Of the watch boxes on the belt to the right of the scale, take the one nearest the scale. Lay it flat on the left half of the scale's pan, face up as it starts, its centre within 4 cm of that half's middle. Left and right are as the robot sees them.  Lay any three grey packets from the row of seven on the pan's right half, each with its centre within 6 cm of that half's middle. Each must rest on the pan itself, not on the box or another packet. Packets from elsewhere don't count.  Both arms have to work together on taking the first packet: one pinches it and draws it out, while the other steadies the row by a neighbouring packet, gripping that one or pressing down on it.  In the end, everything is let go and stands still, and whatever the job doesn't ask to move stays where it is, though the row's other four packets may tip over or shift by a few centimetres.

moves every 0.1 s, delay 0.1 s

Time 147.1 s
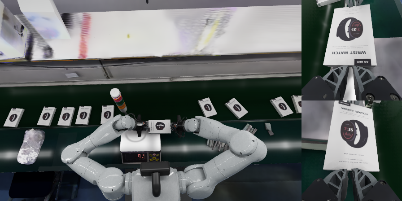C565 R536783325446582518500479598007e600667275 L495782324557581511503511401006e394729269

R481496485500499503500 L497497485500502497500
R482496486500498503500 L498497485500502498500
R482496486499498502500 L498497485500502498500
R481496486 L497497485500503497500
R481496485 L497497485499503497500
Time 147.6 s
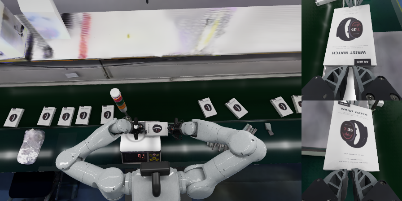C565 R530782320446582518500478598007e600666275 L489782319558581511503512401006e390726261

R482497485500499503500e502502501 L498497486499502498500
R482497486500499503500e501503502 L498497486
R481497485499498503500 L497497485500502497500
R480496485499498503500 L497497485500502497500
R481496486499498503500 L497497486499502497500
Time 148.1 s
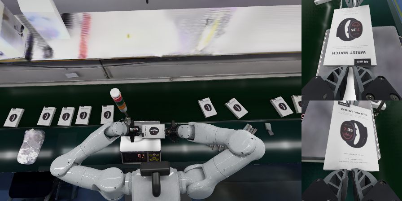C565 R525782316445582518500478598007e599666276 L484782315559580511503511401006e387723254

R481497486499498503500 L497497487499503497500
R481497486 L497497487500503497500
R480497486 L497497487500502498500
R481497487 L497497487500502498500
R481497487 L497497487500503497500
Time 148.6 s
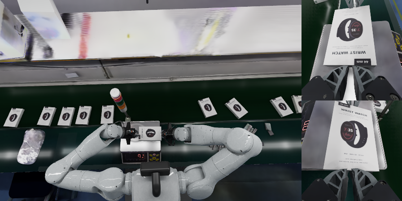C565 R518782312445581518500478598007e597666279 L477782311559580511503511401006e385719246

R480497488 L496498487499503497500
R479496488500498503500 L496498488499502497500
R480496489500498503500 L497498489499502497500
R480497490499498503500 L496498489499502497500
R479497491499498503500 L495498491500502497500
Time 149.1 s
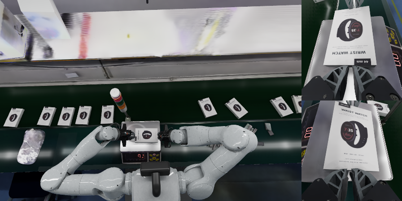C565 R512783309444581518500479598007e593667282 L471782308560579511503511401006e385715239

R478496492 L495498492500502497500
R479496493 L496498493499502497500
R479496495500498503500 L495498495499502497500
R478496497500499503500 L495498497500502497500
R478496498 L494498497500502497500
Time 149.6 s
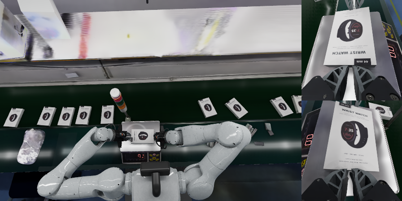C565 R505783307443581517501479598007e589668287 L464783307561578511503511401006e384712234

R479495498501498503500 L495498497499502497500
R479495500501498503500 L496498498499502497500
R479496501500498503500 L495498500500502497500
R478496502500498503500 L495498500500502497500
R479495502 L495498500500502497500
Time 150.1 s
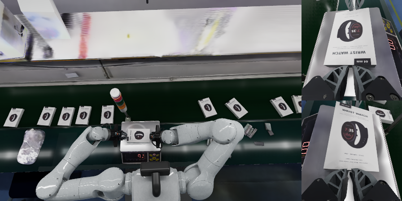C565 R498784308443580517500479598007e584669291 L457783308562578510502511401006e385711232

R479495502 L495498500500502497500
R479496502 L495499500499501497500
R478496502 L495499500499501497500
R480496501 L496499500500502497500
R481497500 L497500499500502497500
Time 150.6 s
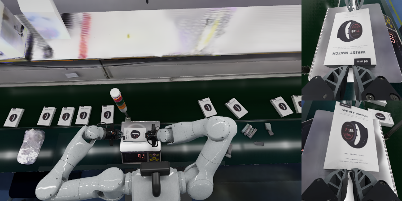C565 R491784310442580517500479598007e578671295 L450783310563577510502511401006e385710231

R482498499 L498501498
R483499498 L499502497
R484501497 L500504496
R484502496 L500505495
R486501497 L502504495
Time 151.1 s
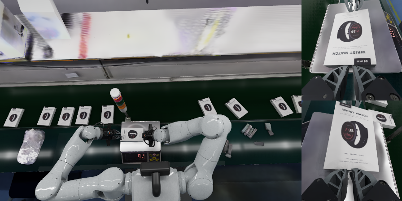C565 R486786310442580517500479598007e574673298 L445785310563577510502511401006e385710230

R488499497500499503500 L504503496
R492500498500499503500 L504504497
R495501499500499503500 L503505498
R498501500 L502506499
R501503501 L501506499
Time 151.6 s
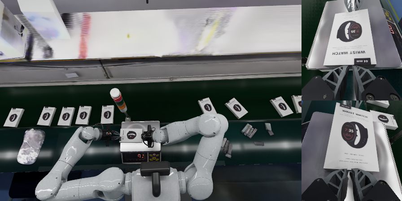C565 R484788309441579516499479598007e572675300 L443788309564576509501511401006e385710230

R505499501 L497501499
R509496501 L493497499
R508492500 L493492500
R505489500 L495488501
R503487500 L497487502
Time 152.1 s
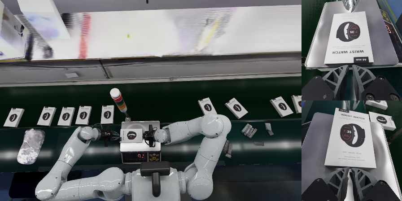C565 R486786310440578516499479598007e575674298 L442787308565575508500511401006e385710230

R502487500 L498487501
R502487499500500500525 L498487501500500500493
R502487499500500500525 L498486501500500500493
R502487500500500500514 L498486501
R502487500 L499486501
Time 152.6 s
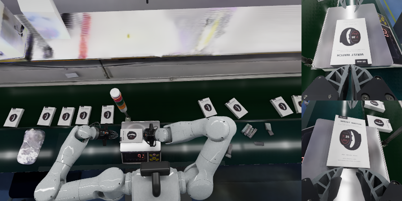C565 R487780310440578516500479598031e578670294 L441780308565575508500510401000e385709228

R502487499 L499487501
R502487499 L499487501
R501492500 L499492501
R501497500 L499497501
hold
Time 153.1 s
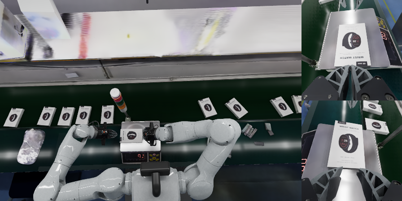C565 R488775310439578517500479598032e580667291 L440775309565575508500511401000e385708227

hold
R501501498
R501501498
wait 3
R517502506498505494500e503493493
R553503513491516484500e510481477
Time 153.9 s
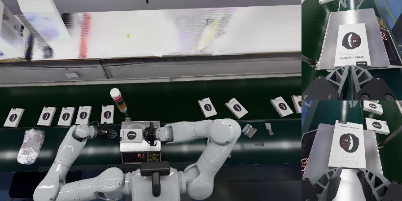C565 R489775310441579516501480598032e581666290 L440775309565575508500511401000e385708227

R575497512484525481500e516474464
R558490507487521487500e515480467
R524491506496510495500e507491484
R504496505
R500500502
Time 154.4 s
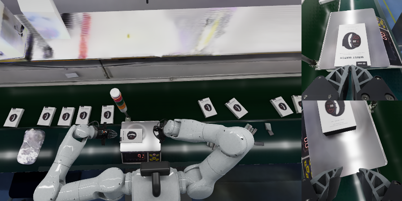C565 R513774311464592513525497597032e585659279 L440775309565575508500511401000e385708227

hold
hold
R505502507499503500500e502502501
R520507521496513499500e506505503
R543516536492525497500e511510505
R568525545488535494500e514515508
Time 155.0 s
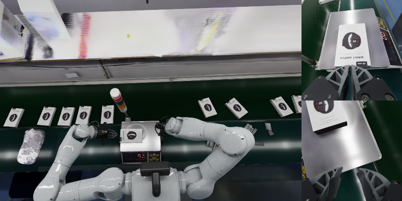C565 R519776317467593514538500593032e587660279 L440775309565575508500511401000e385708227

R591533545485543493500e517519509
R609539535483548492500e519521509
R623542518481549491500e520523508
R629541500481548491500e520524506
R625535484483546490500e519523504
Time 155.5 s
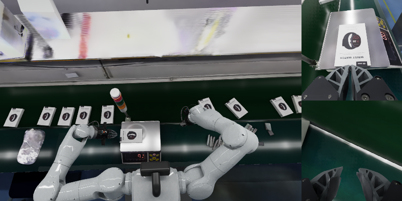C565 R570793331487599502593512534032e596669283 L440775309565575508500511401000e385708227

R614528473485540491500e517521502
R596519469488533492500e515519501
R573512471491525493500e511514500
R543506481494514496500e506509500
R518503492498505498500e503504501
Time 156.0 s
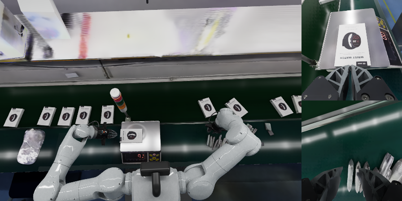C565 R617803318495599485596501473032e603678283 L440775309565575508500511401000e385708227

R504501499
hold
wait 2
L505501500e500501502
L519502502499503499500e498507512
L539504503497508497500e497515526
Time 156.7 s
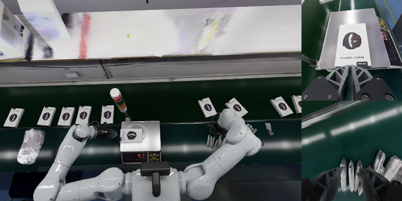C565 R619804316495599484596500470032e604679283 L442775309565575508500510401000e385709229

L558504503496513496500e497522539
L569502499497515497500e500525547
L577498494497517497500e505527552
L580495487497518497500e511529556
L579492481497518497500e517527556
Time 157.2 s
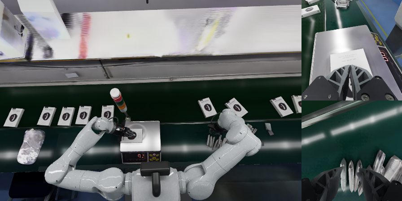C565 R619804316495599484596500470032e604679283 L473776308568572487478504403000e387720250

L573489476498518498500e522523553
L564488474499516499500e524519548
L552488474500514499500e524515539
L538491478501511499500e520511528
L522494486501506500500e512506517
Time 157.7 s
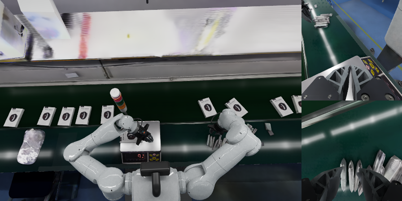C565 R619804316496599484596500470032e604679283 L505771296564570467453502412000e397730273

L509497494e505502507
L502499498
hold
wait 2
L505502502500500499500e503503503
L517507509499498497500e509509508
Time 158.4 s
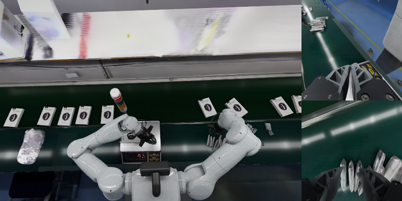C565 R619804316496599484596500471032e604679283 L509770293563570465449502414000e401733277

L533514517499495495500e518517515
L547521522498492493500e527525518
L560527523496490492500e536533520
L570533523495488492500e545538519
L578538519495486493500e553541515
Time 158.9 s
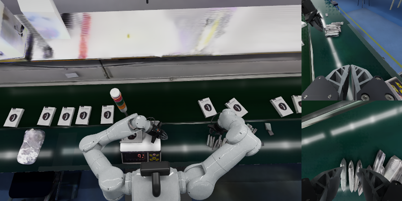C565 R619804316496599484596500471032e604679283 L533778304575561474463506407000e414743284

L582541513495486494500e560542508
L584540505495486494500e564541501
L583537498495486496500e566536494
L578533491496487497500e565530488
L571526486497488498500e561524484
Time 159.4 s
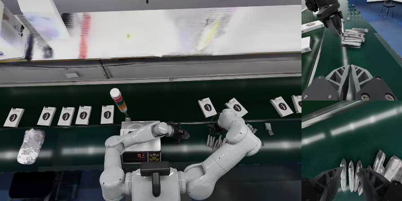C565 R619804316496599484596500471032e604679283 L576796309585551493489503401000e445762286

L561521484497489499500e554517482
L550513483497491499500e545511483
L536509486498494500500e533507486
L521506491499496500500e520504491
L507504496e508502496
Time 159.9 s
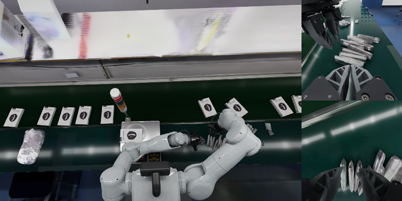C565 R619804316496599484596500471032e604679283 L602802303587549506506500400000e468769279

L501503497
L500501498
L500501498
L500502498
L500502498
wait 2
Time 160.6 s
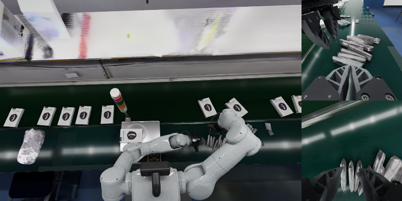C565 R619804316496599484596500471032e604679283 L603803302587550506507500400000e469770278

hold
R500506500500498500489 L503502500
R499511501500497500489 L506503501
R498513501499497501494 L508504500
R499513501499497500500e495508511 L509505500
R500512500e493507511 L509505500
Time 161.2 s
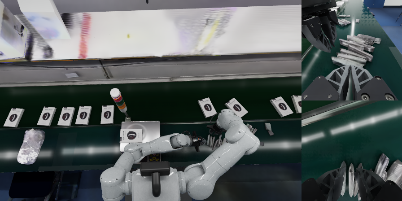C565 R619808317496599484597500474022e604681285 L605805302587549507508500400000e471769277

R501510499 L508505500
R502510499 L508505500
R500510501 L508505500
R500506501 L506503500
R499505497 L505503500
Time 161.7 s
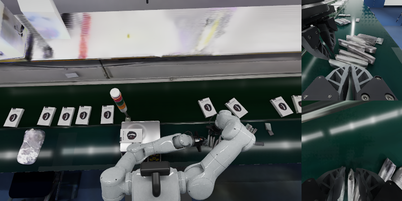C565 R619812317497598483597499476022e602684288 L609807302587550507508500400000e476768277

R499505495e496500504 L506503500
R498504494e495500504 L505502500
R500502493 L503503500
R499501494 L502503500
R499500494 L502503499
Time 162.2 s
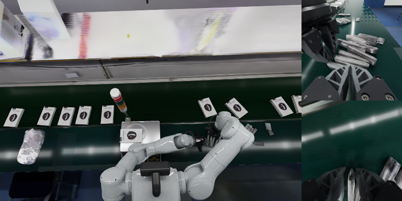C565 R618814315497599483597499475022e601684289 L611809303587550507508500400000e478768277

R499500495 L502503499
R499500495 L500503499
R499500495 L499502499
R499500496 L499502499e499497504
R499501496 L499502500e499497505
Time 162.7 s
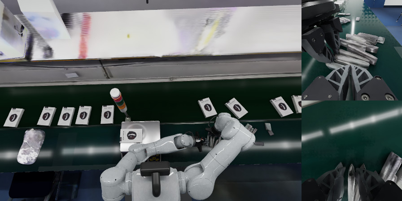C565 R618814313497599483597499475022e601683288 L611810302587549507508499400000e478768276

R499501496 L498503501
R499500496 L498503501
R499500497 L498503501
R500501497 L498504501
R500501496 L497505501
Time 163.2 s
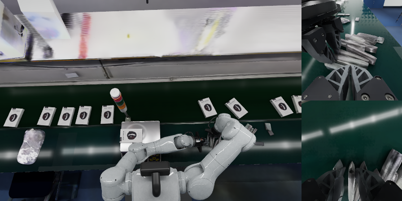C565 R617814312497599483597499475022e601682288 L611810302587549506507500400000e478767277

R499500496 L497505501
R499500496 L496506501
R500500497 L496507501
R500501496 L496508501
R499501496 L495508501
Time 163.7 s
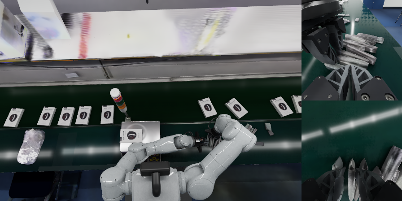C565 R617814310497599483597499475022e602682287 L611810302587548506507500400000e478767277

R500500497 L495508501
R500500499500500501479 L495508501
R500500499500500501479 L496508501
R501500499500500500490e497499502 L496508501
R501500499500500500490e497499503 L496508501
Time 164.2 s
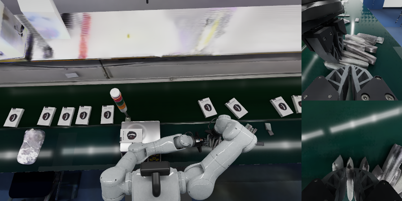C565 R617814309496599483597500475011e602682287 L611810302588548506507500400000e477767277

R500501500500500500490 L496508501
L496508501
L496508501
L496508501
L496508501
L496508501
L496508501
L496508501
L496508501
L496508501
L496508501
L496508501
L496508501
L496508501
L496508501
L496508501
R500495500 L496508501
R500490500 L496508501
R500487501 L496508501
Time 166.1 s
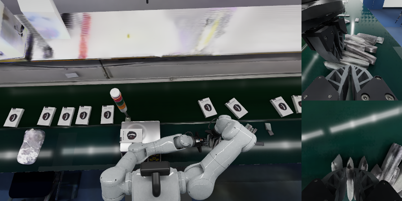C565 R617813309496599483597500475011e601681287 L611810302588548506507500400000e477767277

R500486500 L496508501
R501486500 L496508501
R501485500 L496508501
R502486500 L496508501
R502486500 L496508501
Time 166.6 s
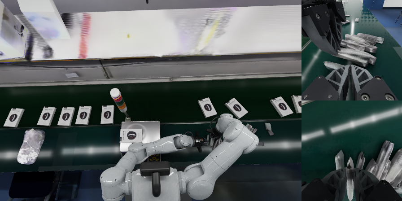C565 R617807309496599484597500475011e600676285 L611810302588548506507500400000e477767277

R503486500 L496508501
R504486500 L496508501
R504486500 L496508501
R504486500 L496508501
R504487500e492491500 L496508501
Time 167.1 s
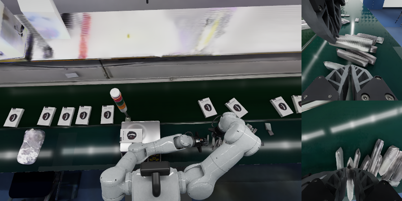C565 R619800310496599484597500475011e599672283 L611810302588548506507500400000e477767277

R504487500e490491501 L496508501
R504492499 L496508501
R502497499 L496508501
L495508501
L496508501
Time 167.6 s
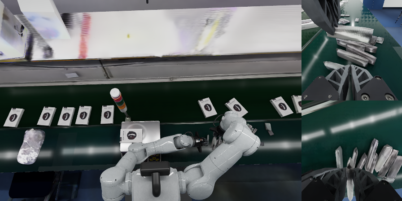C565 R620797310496599484597500475011e597670282 L611810302588548506507500400000e477767277

L496508501
L496508501
L496508501
L496508501
L496508501
L496508501
L496508501
L496508501
L496508501
L498503502
L500499503
L499494503
L498489503
L496486502
L495484501
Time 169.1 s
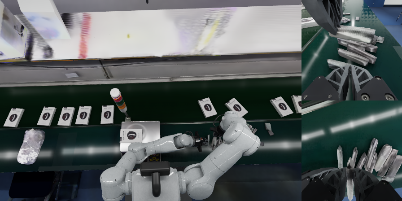C565 R620796310496599483597500475011e597670282 L610808302586550506507500400000e477767278

L494485501
L495485501
L498489500
L500494501
L501497501
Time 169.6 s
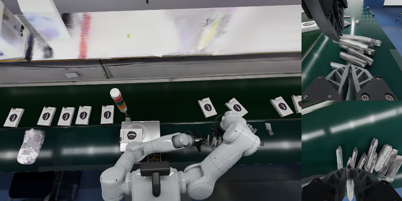C565 R620796310496599483597500475011e597670282 L607803302586550506507500400000e474767279

L501497501
L501497501
L501497501
L500498501
hold
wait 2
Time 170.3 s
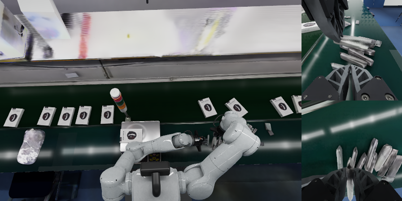C565 R620796309496599483597500475011e597670282 L607803303587550506507500400000e473767280

hold
L496499501501501501500e497498503
L485498506502503502500e487495510
L469497512504506504500e472491518
L453494519507507506500e459484525
L440488520508509507500e448476528
L430483518508510509500e440467528
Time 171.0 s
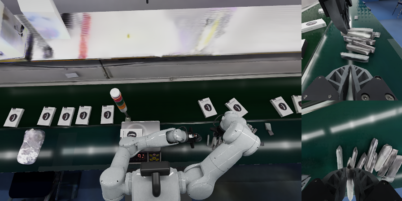C565 R620796309496599483597500475011e597670282 L592801308584555502498506400000e460761287

L422477515508510510500e436458523
L418471509508510511500e434451516
L417469502507509512500e435447507
L421467495506507511500e440447497
L427468488504506511500e446451488
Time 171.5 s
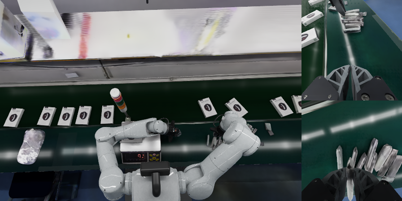C565 R620796309496599483597500475011e597670282 L551788313571570496479515403000e429740296

L436471483503505510500e454457483
L450476482503504507500e463465481
L463483484502502505500e474474483
L478490490501501504500e485485489
L491496496e495494496
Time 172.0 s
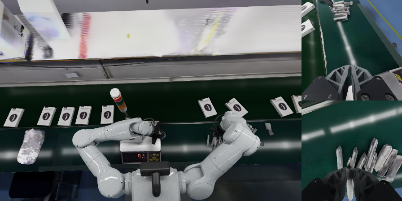C565 R620796309496599483597500475011e597670282 L524776306561579495471516406000e408722289

hold
hold
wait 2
L497501502e498500498
L488501506499497500500e492498492
L476500512498494500500e484495484
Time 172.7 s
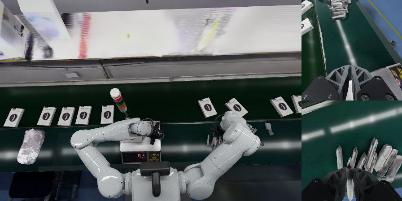C565 R620796309496599483597500475011e597670282 L522776306560580495471516406000e406720287

L464499516497491501500e478492476
L454497518497489501500e474491468
L446495518497487500500e472490459
L440493516497484500500e472490451
L437490513497483499500e475491445
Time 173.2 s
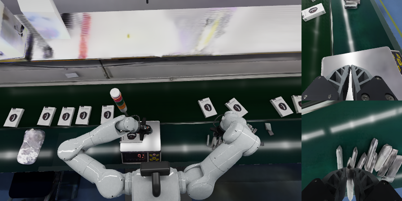C565 R620796309496599483597500475011e597670282 L499774315559581502490510401000e394716271

L436488508497483497500e479492440
L436487503498482496500e484494436
L439485498498482495500e491497434
L444484494499483493500e497500435
L449485491500483493500e503502437
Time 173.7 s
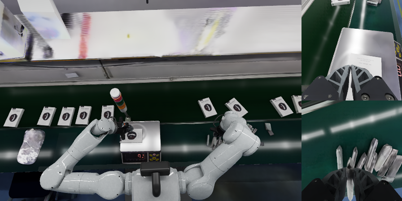C565 R620796309496599483597500475011e597670282 L467767318561577517522505402000e385713240

L454486488500484493500e508505442
L462487486501487493500e511507449
L469488487501488493500e513507457
L477490489501490494500e513506466
L484493491502493496500e510505476
